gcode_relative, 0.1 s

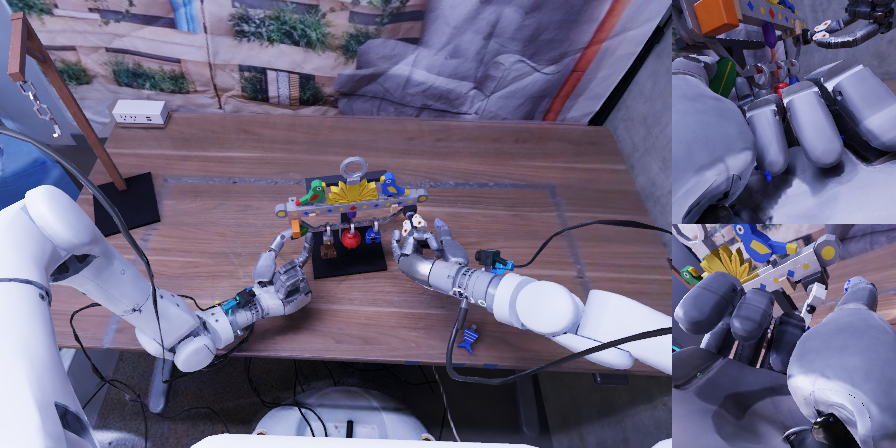R 502 -113 219, 99 17 2, 15 -93 33, 66, tips -58 -126 242, -54 -203 241, -19 -135 143, 4 -133 146, 21 -137 140. L 506 110 173, 53 -42 74, 12 -83 -55, 21, tips -78 151 215, -80 184 217, -35 141 113, -14 141 110, 7 145 107. Camera 30 10 881, 58 4 -81, 6 -100 0

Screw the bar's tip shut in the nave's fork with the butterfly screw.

T1 G91 G1 X-1.0 Y0.6 Z-1.4 A-4.2 B-0.2 C0.3 S68.4
T2 G91 G1 X0.0 Y0.0 Z0.0 A0.0 B0.0 C0.0 S0.0
